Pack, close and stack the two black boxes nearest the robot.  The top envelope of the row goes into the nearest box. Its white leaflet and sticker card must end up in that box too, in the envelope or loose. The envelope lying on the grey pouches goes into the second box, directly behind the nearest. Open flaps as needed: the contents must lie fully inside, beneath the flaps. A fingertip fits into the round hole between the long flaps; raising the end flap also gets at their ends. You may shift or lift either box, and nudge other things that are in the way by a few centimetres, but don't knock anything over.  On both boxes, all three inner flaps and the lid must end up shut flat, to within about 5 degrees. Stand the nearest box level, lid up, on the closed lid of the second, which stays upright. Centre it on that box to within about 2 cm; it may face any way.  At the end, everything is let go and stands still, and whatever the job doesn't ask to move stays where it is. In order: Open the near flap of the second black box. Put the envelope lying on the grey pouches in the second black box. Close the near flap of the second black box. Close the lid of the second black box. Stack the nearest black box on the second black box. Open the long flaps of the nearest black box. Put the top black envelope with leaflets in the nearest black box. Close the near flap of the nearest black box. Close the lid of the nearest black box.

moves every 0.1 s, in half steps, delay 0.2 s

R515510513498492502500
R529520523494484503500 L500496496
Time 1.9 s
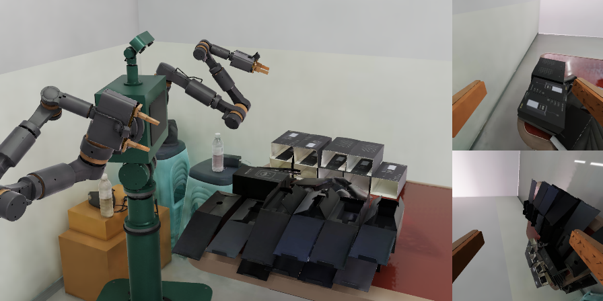C520 R456607577593537492463593502072e362628529 L546607792593535490489501401072e518648795

R548538539490474505500e565506463 L500496496
R564548554489464507500e578504460
R571558565487458511500
R575560565487458511500
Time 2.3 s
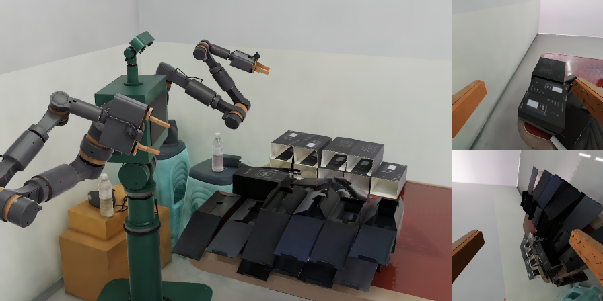C520 R466614586592539507462592489072e370627525 L547607792593535490489501401072e518649795

R577562563485458512500
R577564563485458512500
R574568559485460512500e485328532
R574572557485462514500
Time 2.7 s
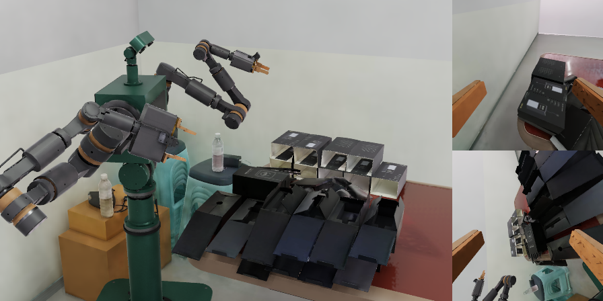C520 R482624602583545532466588466072e378614524 L547607792593535490489501401072e518649795

R574576555484462516500
R572578555481460514500
R570582553483462512500
R566584554485464512500
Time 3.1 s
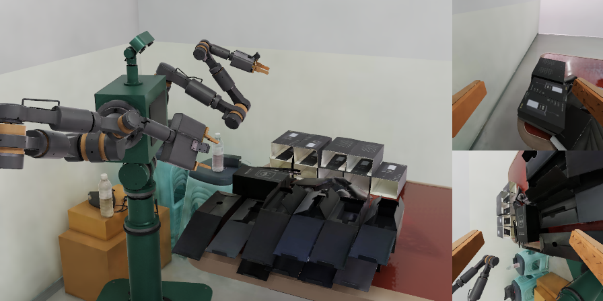C520 R498637616567554550475581446072e392580531 L547607792593535490489501401072e518649795

R562586552489470509500
R560588552489476507500
R556590553491478507500
R552592555491476507500
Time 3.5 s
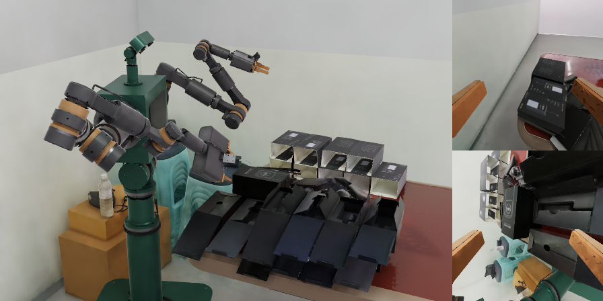C520 R511654628551563559485574434072e428574533 L547607792593535490489501401072e518649795

R547588549493478507500
R545580544492480505500
R535558531492486503500
R524540520494490501500
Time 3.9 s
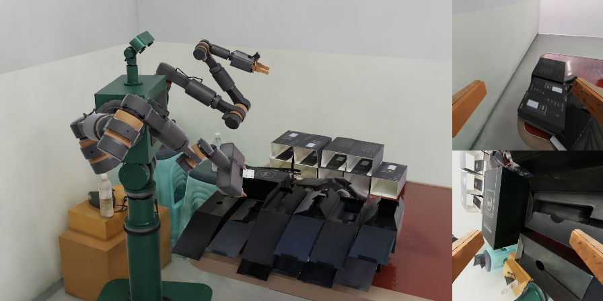C520 R521671639538568563493570429072e453581538 L547607792593535490489501401072e518649795

R513520509
R508508499
R506500495
R504500496
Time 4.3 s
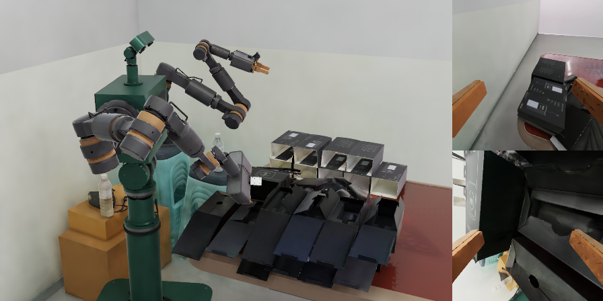C520 R524677642535569563496568427072e462584542 L547607792593535490489501401072e518649795

R504500496
R504500496
R506500495
R506500495
R504502496
R504502496
R504500496
R506500495
R506500495
R513518505
R522534514
R524546522500502500490
R525550526500502500490
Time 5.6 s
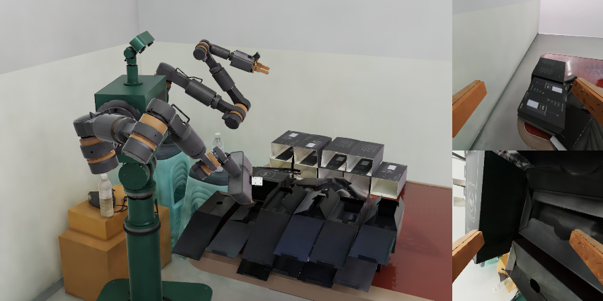C520 R525680644535569563496568427072e465588543 L547607792593535490489501401072e518649795

R521544524500500502493
R518538520
R507524513
R495514509
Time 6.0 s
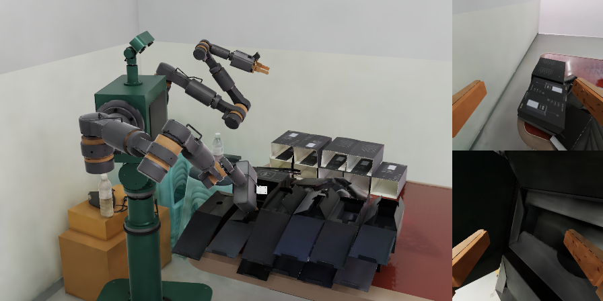C520 R530688649535569564496569427062e472599543 L547607792593535490489501401072e518649795

R486508505
R482508504
R488498499498500498494
R493488493498496496494
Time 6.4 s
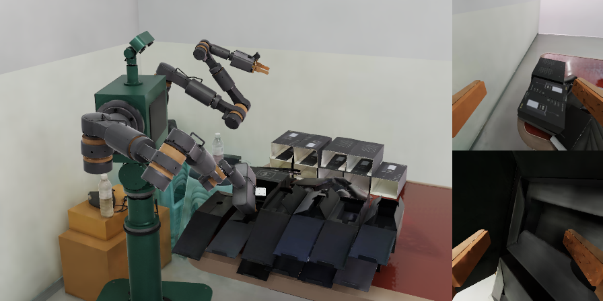C520 R527690651534569563497568427061e474603543 L547607792593535490489501401072e518649795

R493488493491482487492
R493492493486472477493
R489490495481460468489
R483490496478452462491
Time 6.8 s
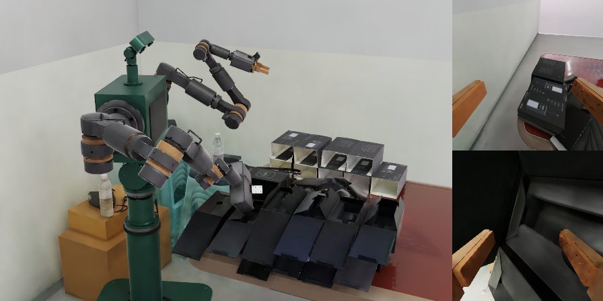C520 R524688651533570564512564424052e472600543 L547607792593535490489501401072e518649795

R481490496478448458488
R479492496477448456491
R483496492480444462493
R486500485483440470500
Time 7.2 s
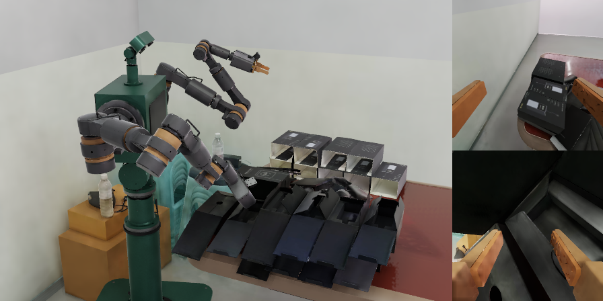C520 R519686651530570565559540430037e471593545 L547607792593535490489501401072e518649795

R499504474484442478500
R505508471484444486500
R504506463489462489500
R502504456493478493500
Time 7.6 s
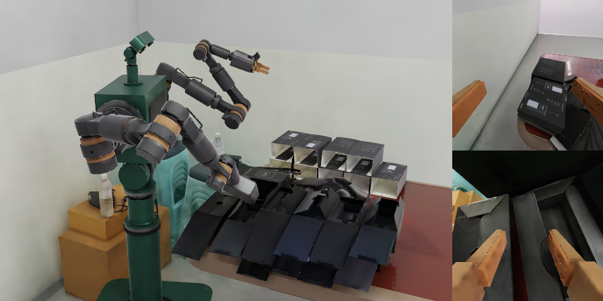C520 R516687648510574567590522462034e470587548 L547607792593535490489501401072e518649795

R495502454498490496500
R495500452
R499500472
R505500489
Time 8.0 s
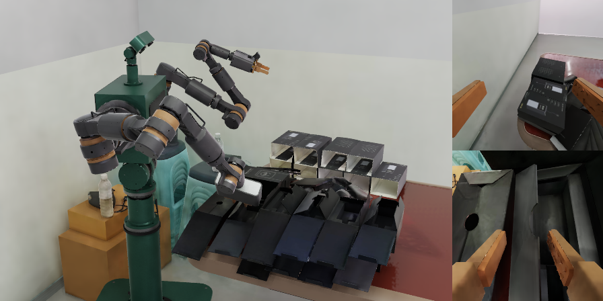C520 R514688639505575566594519471034e469585548 L547607792593535490489501401072e518649795

R506500495
R506500497
R506500497
R504500498
R504500496
R506500495
R506500497
R506500497
R506500495
R506500495
R506498497
R506502497498502498484
R508504497498502498484
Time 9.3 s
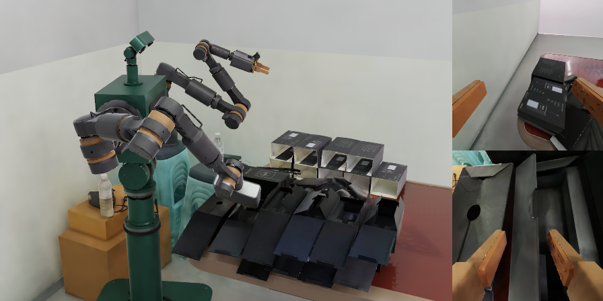C520 R514688638506575566594519471034e467585547 L547607792593535490489501401072e518649795

R502498496500504500482
R496492496500504500488
R486488497498504498493
R480488498498506496500
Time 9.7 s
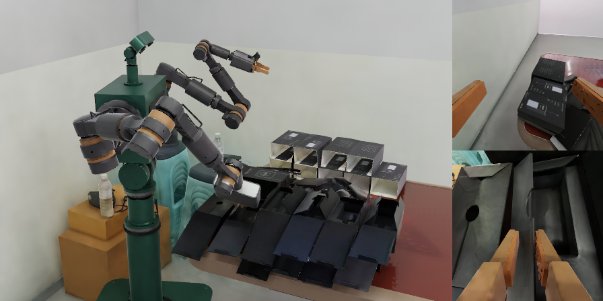C520 R513687639506575566593519470009e466584546 L547607792593535490489501401072e518649795

R480492498494506482494
R484496498489504469500
R484498500486504465500
R488500499486504463500
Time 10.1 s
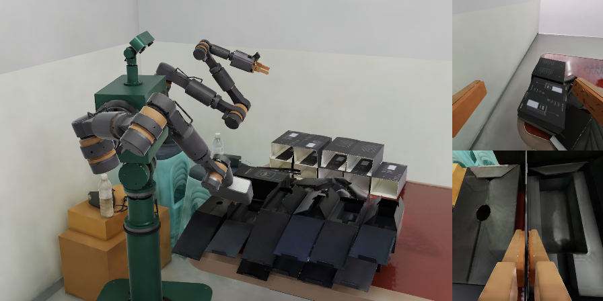C520 R508686639518577562594505466002e462582544 L547607792593535490489501401072e518649795

R490500499489502471500
R490500499492502479499
R498502498495502488514
R500504498500500498511
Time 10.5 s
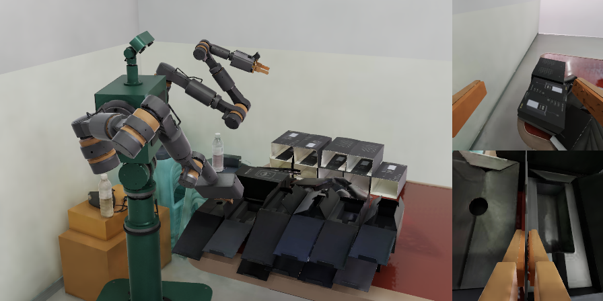C520 R506685639537575555591481464002e459583541 L547607792593535490489501401072e518649795

R504504496500500500516
R506504495498502500509
R502480498498502498514
R498454498500500498510
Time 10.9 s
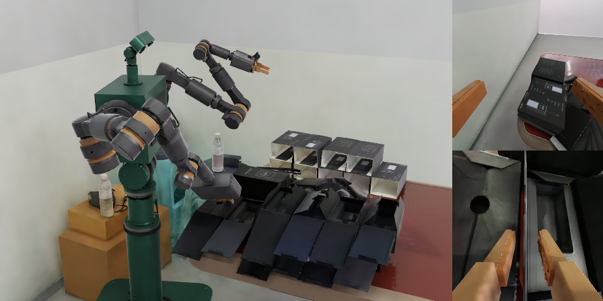C520 R505686639537575555591481464022e458582541 L547607792593535490489501401072e518649795

R498448498500500498512
R500454498498500498508
R502474498
R506492495
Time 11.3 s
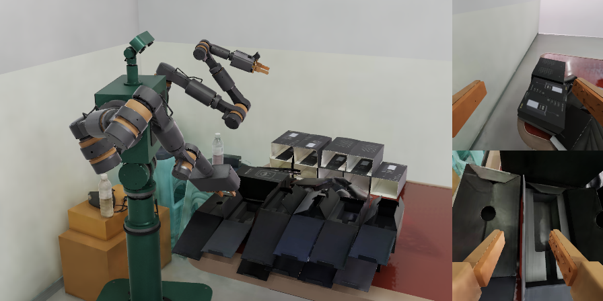C520 R505678639537575555591481464039e455577542 L547607792593535490489501401072e518649795

R506500495
R506500497
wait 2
R502500498
hold
R519494512500502504500
R539488524499502508500
R563478544497500514500
